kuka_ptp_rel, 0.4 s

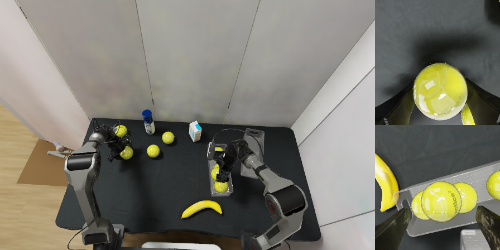R joints 23 98 -67 7 61 -58, 288 -158 123, -2 14 -99, 98 -19 -5, 88. L joints 9 121 -78 -18 52 -41, 399 315 36, 4 -24 -97, 87 -47 16, 64. Camera -91 0 1060, 55 0 -83, 4 -100 2

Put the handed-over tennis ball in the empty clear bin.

R: PTP_REL {A1 -4.21, A2 -1.98, A3 -0.70, A4 11.22, A5 2.41, A6 -5.54}
R: GRIP(88.6)
L: PTP_REL {A1 -1.15, A2 -8.46, A3 7.22, A4 -9.69, A5 -0.18, A6 8.13}
L: GRIP(48.8)
